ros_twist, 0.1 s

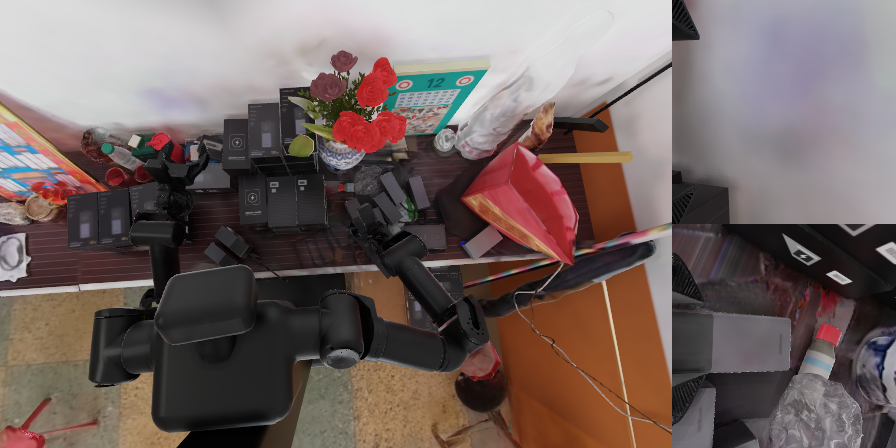R 301 -333 55, 47 18 -87, 37 -93 0, 56. L 587 229 255, 96 -13 -26, -14 -99 -1, 103. Camera 121 -226 1216, 15 -1 -99, -8 -100 0

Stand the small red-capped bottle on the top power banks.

right_twist: {linear: {x: -0.001, y: 0.007, z: -0.019}, angular: {x: 0.00, y: 0.00, z: 0.00}}
right_gripper: {position: 0.053}
left_twist: {linear: {x: 0.000, y: 0.000, z: 0.000}, angular: {x: 0.00, y: 0.00, z: 0.00}}
left_gripper: {position: 0.103}
